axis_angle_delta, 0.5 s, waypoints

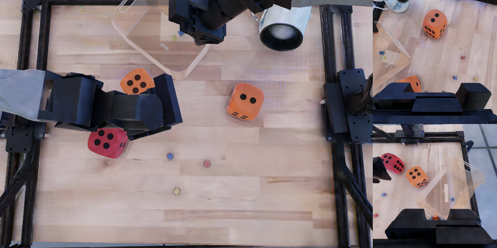R 155 -36 145, 2 56 -83, 100 -5 -1, 13. L -34 99 117, 9 -45 -89, -98 -20 0, 40. Camera -118 1 695, 12 1 -99, -3 -100 -1

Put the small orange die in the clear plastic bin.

right position: 3.6 8.8 -2.9; rotation: 0.42 -0.07 -0.91 9.6; gripper: 0.8
left position: -7.7 -3.0 -4.3; rotation: 0.47 0.13 -0.87 3.1; gripper: 4.1
